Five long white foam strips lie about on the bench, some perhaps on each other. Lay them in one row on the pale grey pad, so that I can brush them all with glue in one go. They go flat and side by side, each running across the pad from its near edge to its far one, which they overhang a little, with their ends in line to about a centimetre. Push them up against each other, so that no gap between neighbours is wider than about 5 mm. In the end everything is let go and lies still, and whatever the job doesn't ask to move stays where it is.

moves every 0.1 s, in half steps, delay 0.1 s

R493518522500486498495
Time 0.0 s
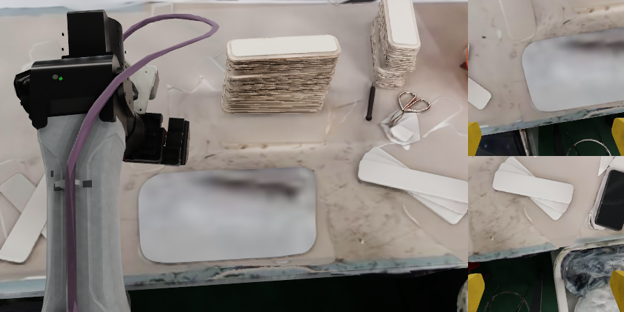C551 R607620341504588546600499494095 L469620351502588548600501494094

R484536547497472497495
R484538547498472498491
R476546559498464498491
R473546561500458498491
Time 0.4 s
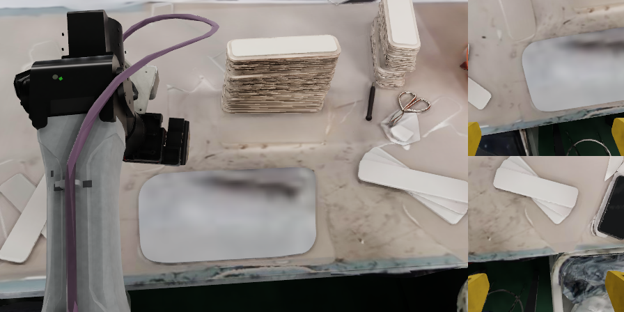C551 R607625346502589545600497502086 L469620351502588548600501494094

R474536551502462498494
R473544555500458498500
R472548559502456498500
R472540551502460500500
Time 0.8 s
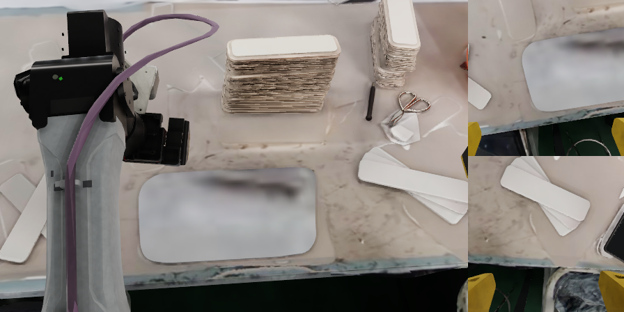C551 R605631354496590543598495519078 L469620351502588548600501494094

R471550554500458500500
R469552556500454500500
R469544546500460500500
R468552548498458500500
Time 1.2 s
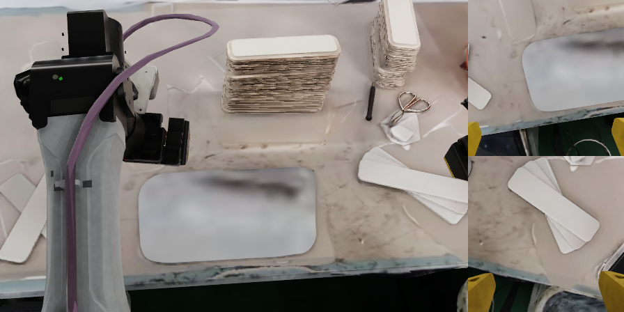C551 R602639362490591541593494536078 L469620351502588548600501494094

R468552550500454500500
R472544541500462500500
R471548545500458500500
R468548550502454500500
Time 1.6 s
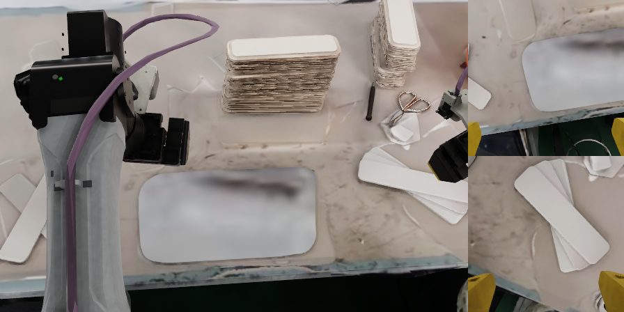C551 R600648369484592536585494552078 L469620351502588548600501494094

R471536543502460502500
R470544548502458502500
R470546548502454502500
R473534543502460502500
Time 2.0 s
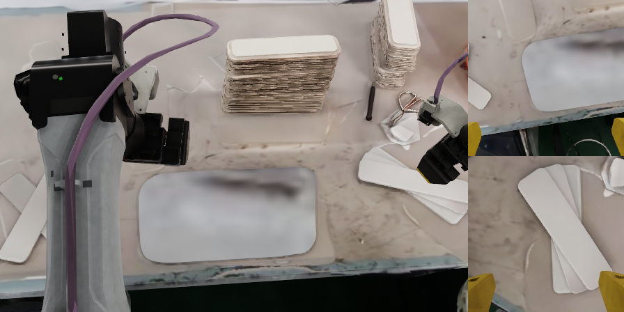C551 R598657376479593531574494567078 L469620351502588548600501494094

R470546541500458502500
R468552540500454502500
R470542533500460502500
R470550531498460502500
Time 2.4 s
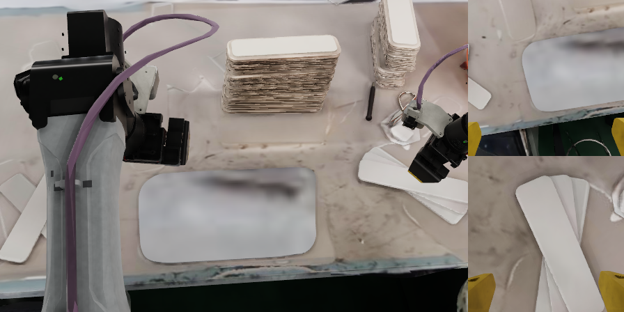C551 R596665383475593527560493579078 L469620351502588548600501494094

R471546527498460502500
R472544529498462502500
R475534516497470505500
R475530509497474505500
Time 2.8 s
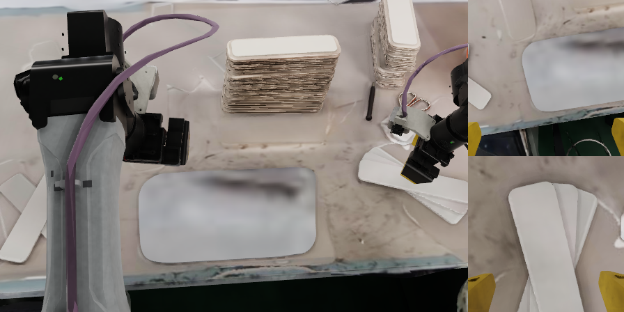C551 R594673388473594522547492588078 L469620351502588548600501494094

R477524507497476505500
R477524509497478505500
R477526505495480505500
R477524499493482506500
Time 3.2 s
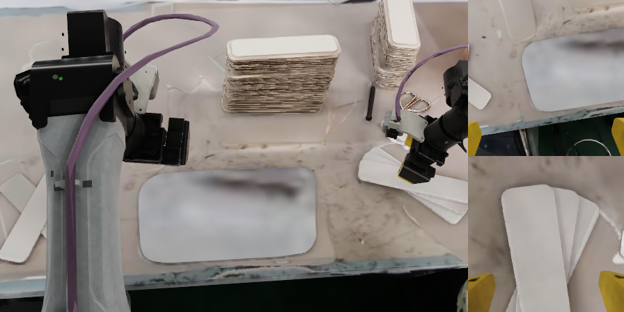C551 R593677391472594521538491592078 L469620351502588548600501494094

R477520499493484508500
R477520497493484508500
R476520495492484508500
R478520493491486506500
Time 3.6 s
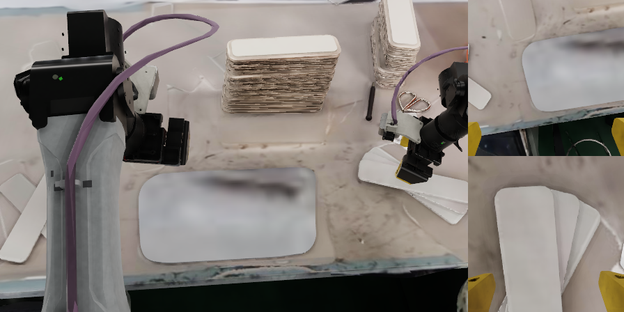C551 R593680393472594520533490594078 L469620351502588548600501494094

R477514491491488506500
R479510486491492506500
R480506484492494508500
R482508483492494508500
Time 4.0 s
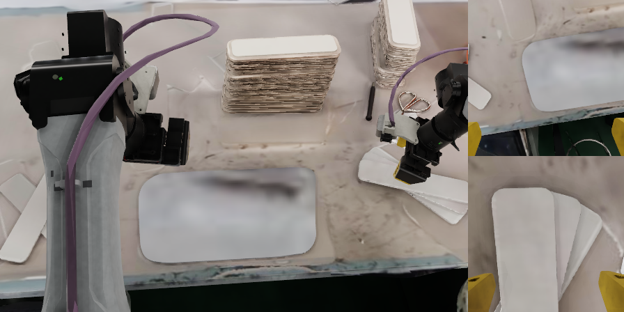C551 R592681394471594519530490595078 L469620351502588548600501494094

R482506483492494508500
R482506485490496508500
R482506485490496508500
R482508485490496508500
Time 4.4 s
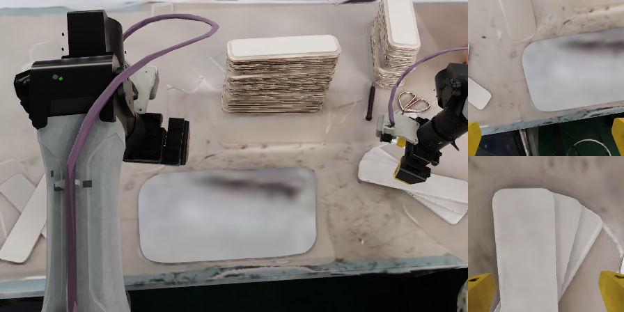C551 R592681394471594519529490595078 L469620351502588548600501494094

R482508483490496508500
R484510481490496508500
R484510483490496508500
R482510483490496508500
R484510483490496508500
R484510483489496506500
R482510483489496506500
R484510483490496508500
R484510483489496506500
R484510483489496506500
R484510483490496508500
R484510483490496508500
R484510483489496506500
R484510483489496506500
R484510483490496508500
R484510483490496508500
R484510483489496506500
R482516483490496508500
R482522482488496509500
R480524482488496509500
R480528482486496511500
R479530480486496511500
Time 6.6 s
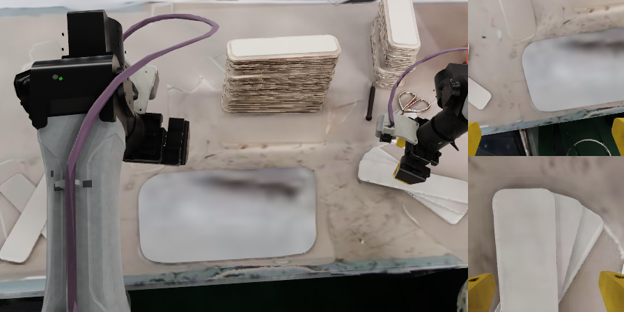C551 R592682394471594518529490595078 L469620351502588548600501494094

R478528482486496511500
R480528482486496511500
R480528482486496511500
R480524482488496511500
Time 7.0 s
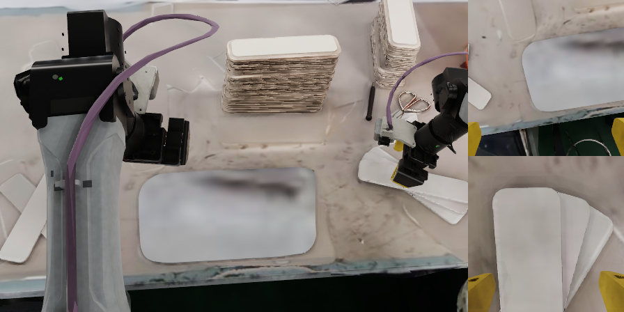C551 R591684394470594516529493596078 L469620351502588548600501494094

R480524482488496511500
R482524482488496511500
R482524482488496509500
R482528482486496509500
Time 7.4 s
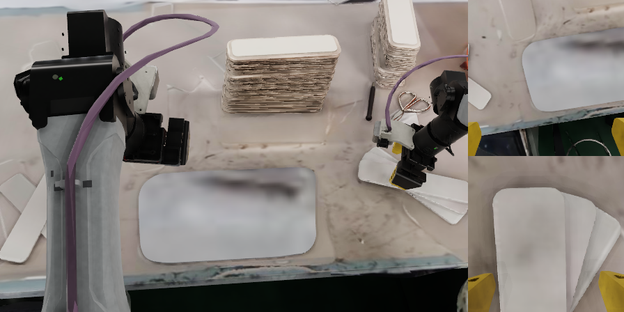C551 R591686393468594514529495596078 L469620351502588548600501494094

R484530481486496509500
R484526481488496509500
R484524481488498509500
R484522481488498509500
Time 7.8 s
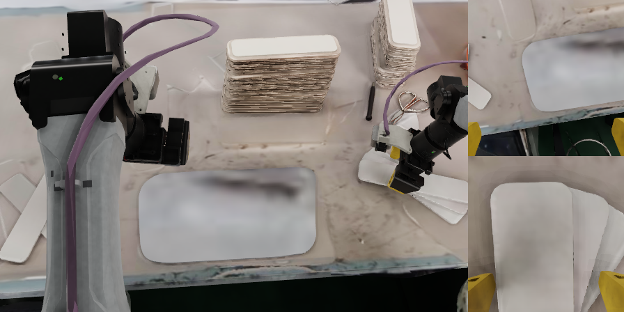C551 R591689393468594512528497596078 L469620351502588548600501494094

R484520481488498509500
R483526479488498509500
R483528479486498509500
R483526479488498509500
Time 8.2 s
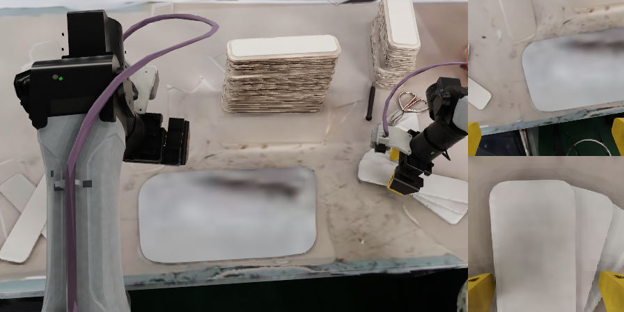C551 R591690393468594511528498596078 L469620351502588548600501494094

R483530477486498509500
R483532477486498509500
R483530477486498509500
R482532475484498510500
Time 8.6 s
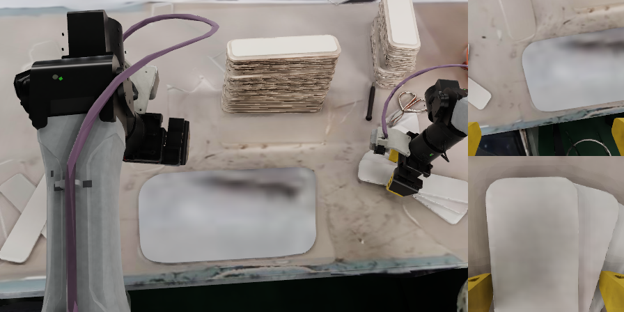C551 R591692393468594510528499596078 L469620351502588548600501494094

R482538473482498510500
R500500500500500500500
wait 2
R498502492
R495502489494500501500
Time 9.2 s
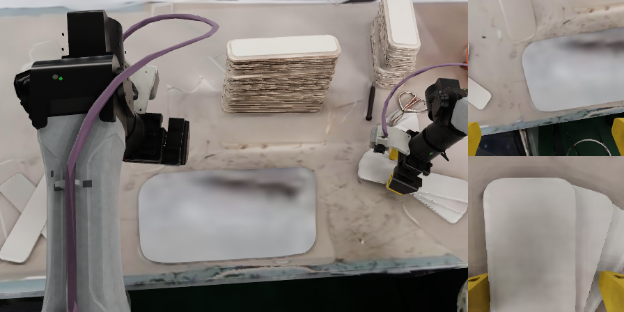C551 R591692394468594513528497596078 L469620351502588548600501494094

R495502487494500501500
R496482491498500502500
R497462495504500501500
R494460489500498502500
R490460484497498503500
R489462478493498504500
R487464476491498504500
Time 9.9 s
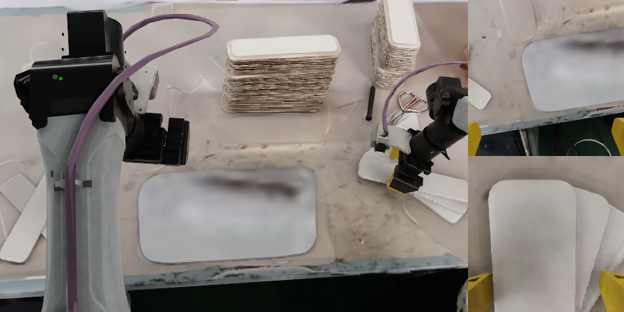C551 R591690394468594513528497596078 L469620351502588548600501494094

R487466480493498504500
R486470485495498503500
R489472486
R487474488
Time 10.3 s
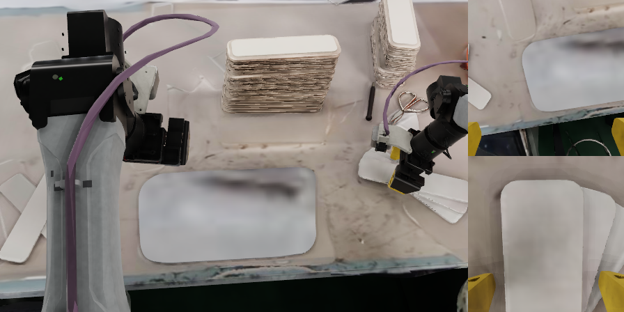C551 R591689392468594510528499596078 L469620351502588548600501494094

R488474490
R488474490
R488474490
R488474490
R488474490
R488474490
R490474494
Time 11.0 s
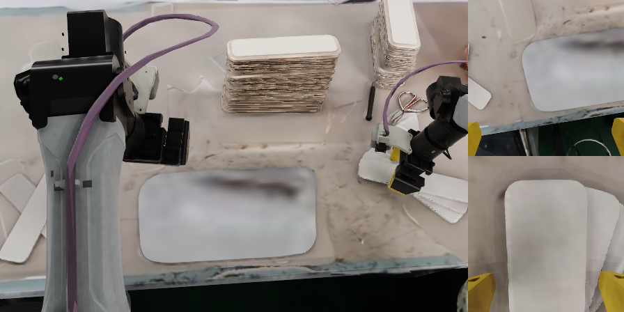C551 R591689392468594509528500596078 L469620351502588548600501494094

R493476497
R496482499
R498492498
R498496498
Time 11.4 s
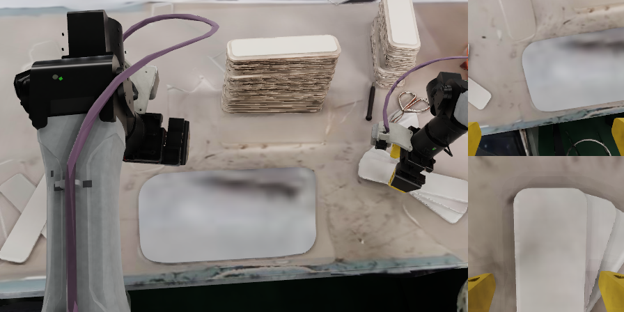C551 R590687391468594509528500596078 L469620351502588548600501494094

R496496499
R496496499
R496496501
R498496500
R496496499
R496496501
R498496500
R498496500
R496496501
R496496501
R496502499
R498508498498500502500
R497510497
R497516497496500501500
R497522495
R497522495494500501500
R497528495492500502500
R498534492492500502500
R498534492492500502500
R498540492490500502500
R498546490488500503500
R498546490488500503500
R497552488486500503500
R497554488486500503500
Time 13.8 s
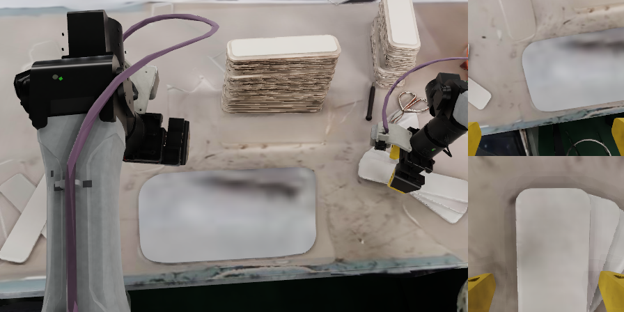C551 R590687391468594508528501596078 L469620351502588548600501494094

R497552488486500503500
R497552488486500503500
R497552488486500503500
R497548488488500503500
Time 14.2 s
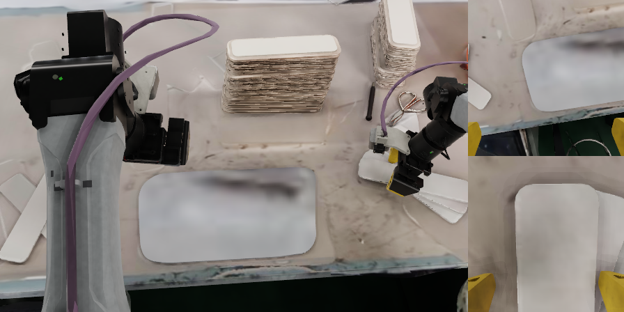C551 R590690391468594506527503596078 L469620351502588548600501494094

R497550486488500503500
R497554486486500503500
R497554486486500503500
R497560484484500503500
R500500500500500500500
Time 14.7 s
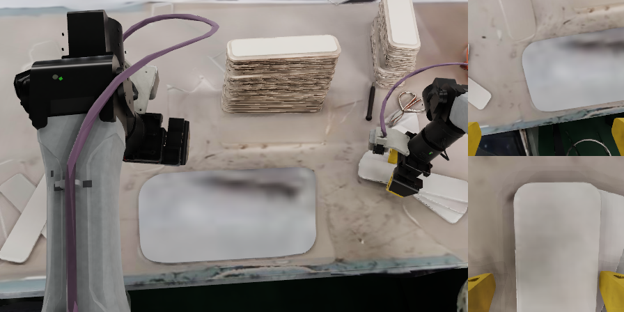C551 R590690391468594505527504596078 L469620351502588548600501494094

hold
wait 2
R500504500500500500495 L476514511498500500495
R500504500500500500495 L451530521498502500495
R500504498500500500491 L437542530496504501491
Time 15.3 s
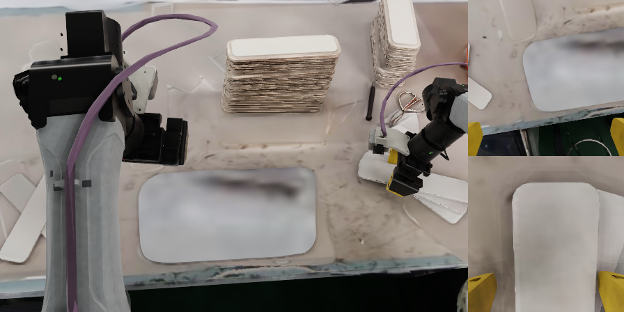C551 R590690391468594505527504596075 L467621352501588548600501495091

R500504500500500500491 L436548537498508500491
R500506498500500500491 L442546542500512500491
R500506498500500500491 L444542541502512500494
R500506498500500500491 L442542542502512500500
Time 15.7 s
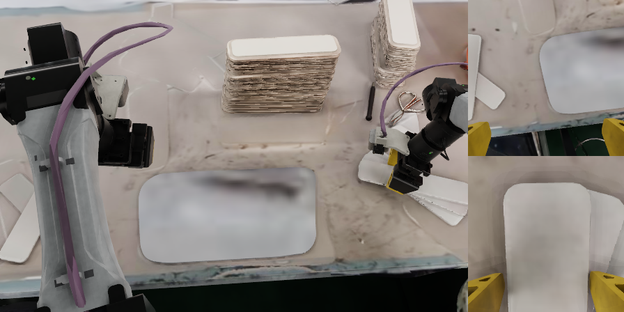C551 R590690391468594505527504596062 L455629356500590544600502497079

R500506498498500500491 L442546542502514500500
R500506498498500500491 L443546539502514500500
R500488498498500500495 L445550539502512500500
R500470498498500500495 L445550539502512500500
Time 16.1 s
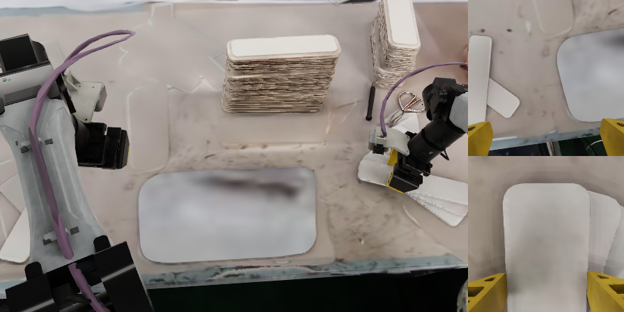C551 R590690391468594505527504596057 L444637361500591542600502495077

R500454498500500500495 L445550539502512500500
R474452495498510502506 L443552539502512500500
R449456491497522503500 L443554539502510500500
R428460489497530503500 L445552539502510500500
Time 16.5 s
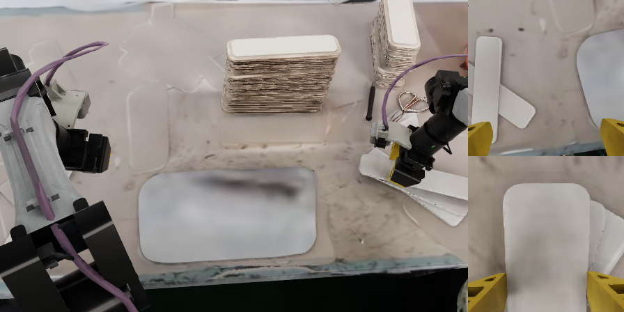C551 R588685391468594507529503596057 L434646365501592540600503493077

R417474487495534505500 L445550539502510502500
R421486493497540505500 L443550539504510501500
R428494499497542505500 L442544542506510501500
R431496505499544504500 L442544542507508503500
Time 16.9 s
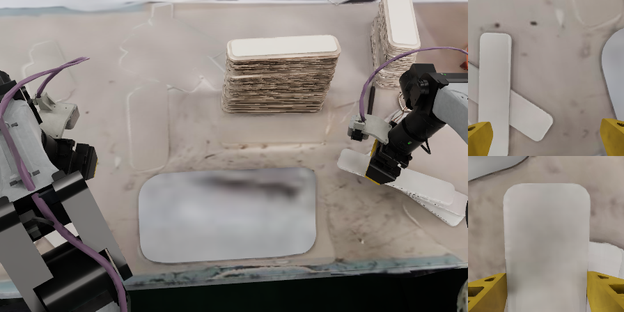C551 R574680388467594509541506591057 L425657369501593537600502491077

R430496509501546504500 L442546542507508503500
R430496509503544503500 L445548539504508501500
R428496510503546503500 L445554539504508501500
R427496512503546503500 L445556539504508501500
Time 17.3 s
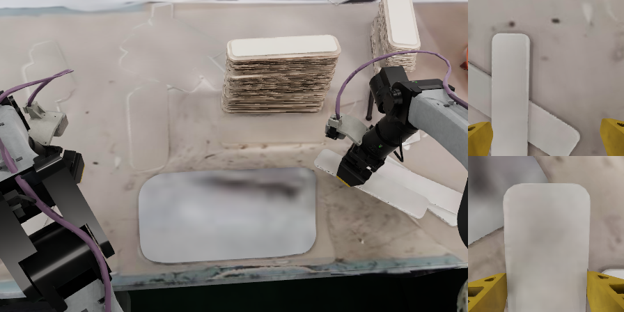C551 R561679386467594512556509582057 L416666374501593536599504489077

R429498513503546503500 L449558536504508499500
R429498513505546503500 L450560535504508499500
R431500511505546503500 L450562534504508501500
R431500513505546503500 L454564531502508500500
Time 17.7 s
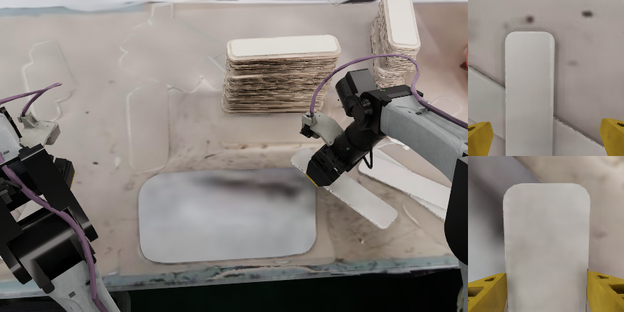C551 R548679385469594517570510571057 L407677377501594535599504487077

R427498514505548503500 L471540525504506499500
R425500514505548503500 L483518518504506499500
R430502517505546503500 L496498511506504499500
R427504522505546505500 L498492511506504499500
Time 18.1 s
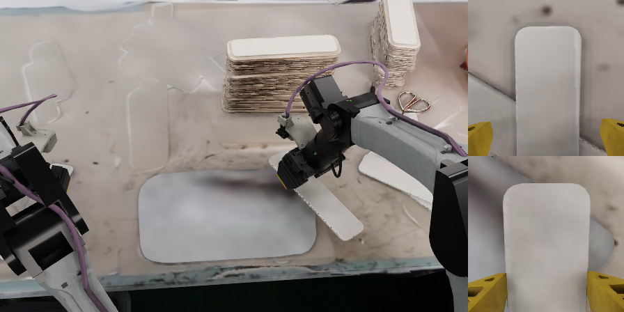C551 R535679382472594521581511557057 L403685380501594534599505486077

R424508527505548505500 L500494508504504499500
R430520526503546503500 L502494508
R427534520500548502500 L502494508
R430538517500546500500 L501494506
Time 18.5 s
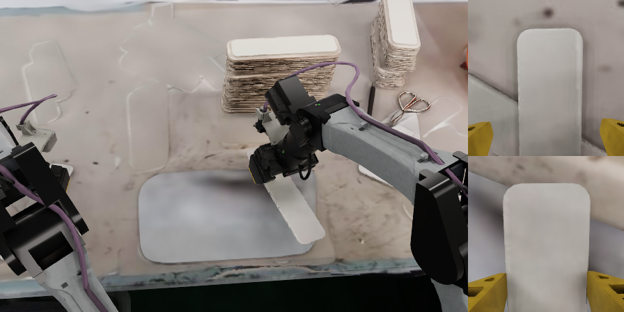C551 R521676382474592528590513542057 L402685380500594535599505485077

R436536518500546500500 L502494508
R461532517500536500500 L502494508
R472534514500532498500 L501494506
R479536515499528496500 L501494506
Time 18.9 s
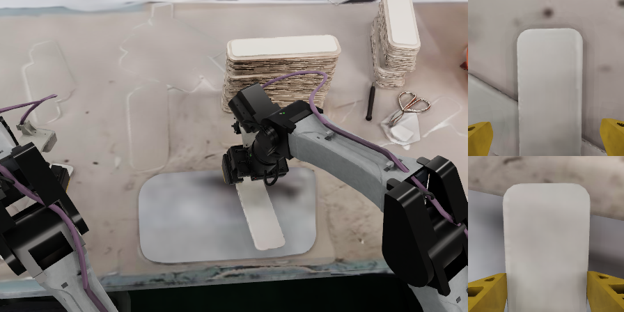C551 R509677381477592531595515527057 L402685380500594535599505485077

R475536518499526496500 L502494508
R474538514499522496500 L502494508
R479538509499520496500 L501494506
R486536509499518496500 L501494506
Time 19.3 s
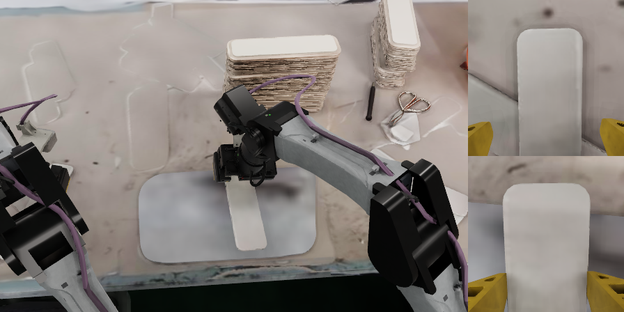C551 R505678382479592533597516518057 L402685380500594535599505485077

R490534512501516496500 L501494506
R489534515501514496500 L502494508
R489536515501514494500 L501494506
R489536515501512494500 L501496506
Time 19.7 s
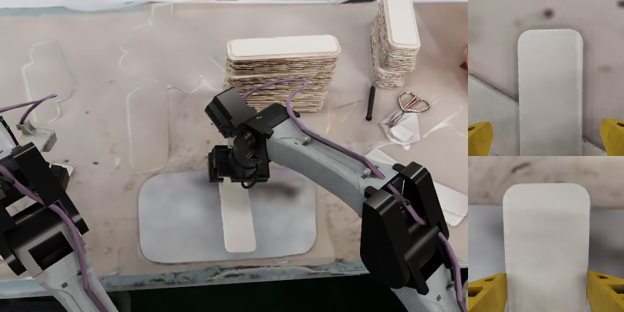C551 R502678381480592534598517512057 L402684380500594535599506485077

R495536513501510494500 L503498505
R503534512501508494500 L503498505
R505532513501506494500 L503498505
R505532515503506493500 L503498503
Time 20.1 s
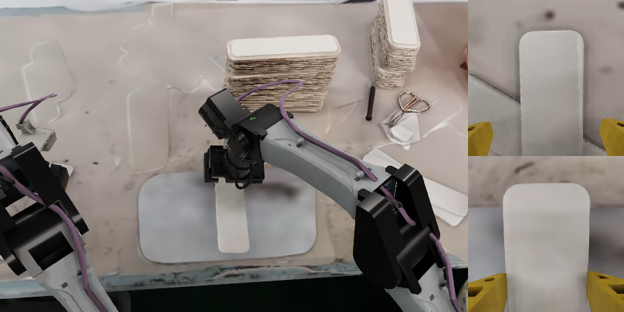C551 R501679381481592534598517509057 L402684380500594535599506485077

R505532515503504495500 L503500503
R503532516503504495500 L505500503
R503532516503504495500 L505502503
R503532516503504495500 L505502503
R503532516503504495500 L504502501
R503532516503504495500 L504502501
R503532516503504495500 L504502501
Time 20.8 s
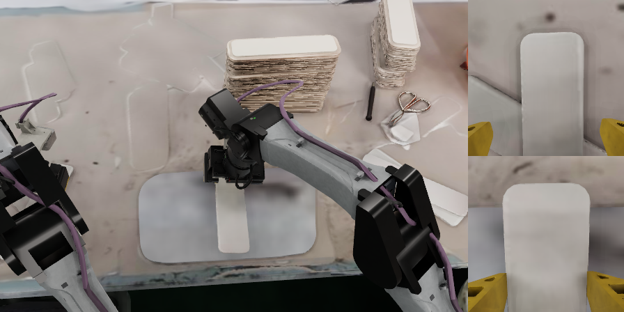C551 R501679381482592534598516509057 L402684381500593536599506485077

R503530514501504496500 L504502501
R502526510 L504502501
R501512506 L504502501
R499498506 L504502501
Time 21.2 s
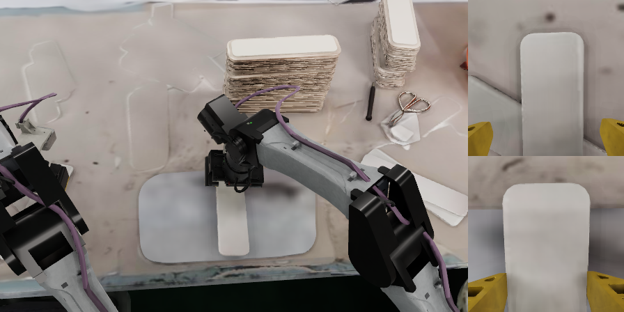C551 R501683382484593534599514508057 L402684381500593536599506485077

R500494508 L502502502
R499494506
R499494506
R499494506 L503506497
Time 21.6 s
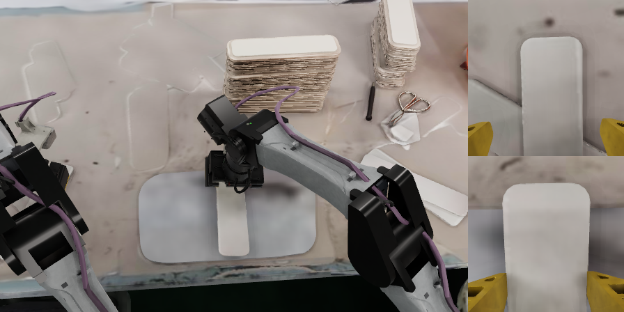C551 R501684382485593534599514508057 L402683381500593537599506484077

R499494506 L503506495
R499494506 L502506498
R499494506 L502506498
R499494506 L502506498
R499496506 L502504498
R499494506 L502504498
R499500504 L502510498499500496500
R497506503 L502516498
R496508501502500500500 L502518498
R497514497 L502520498497500497500
R497518495499500496500 L500522498499500496500
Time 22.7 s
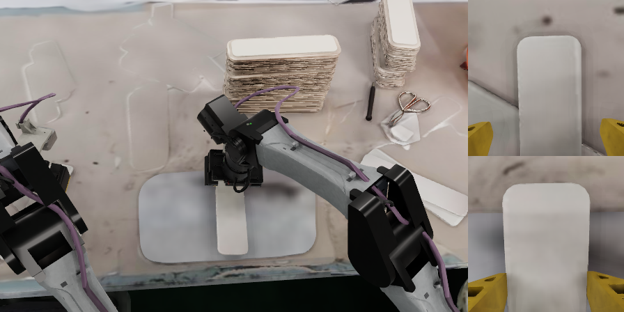C551 R501683383484592535599514508057 L402685381502593537599504484077

R498520492 L500522498
R496522491 L500522500499500496500
R496524491497500497500 L500522500
R498524490 L500522500499500496500
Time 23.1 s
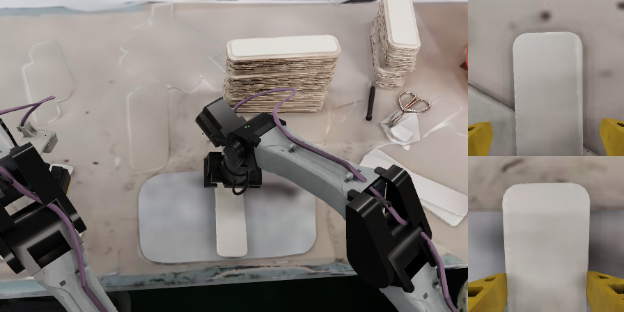C551 R501685382485592535599513508057 L403687381504593536599502484077

R498524492495500495500 L500522500
R501526494495500495500 L502524498497500497500
R501524496 L500518498
R501520494 L502520498497500497500
